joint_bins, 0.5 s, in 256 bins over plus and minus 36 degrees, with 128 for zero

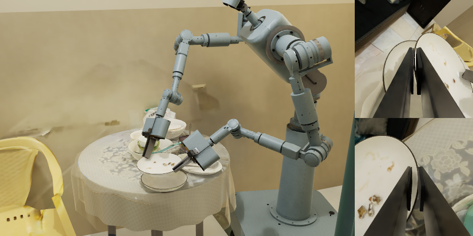R joints -133 -103 -55 68 63 -9 -89, 590 123 101, 36 49 -80, 54 -80 -25, 8. L joints -115 -84 137 -115 59 66 -106, 470 284 106, 81 15 -56, 51 -66 55, 2. Camera 624 1774 882, -10 -93 -34, -99 11 0

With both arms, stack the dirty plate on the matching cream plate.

124 128 132 126 122 126 129 7 130 133 130 127 131 131 121 0
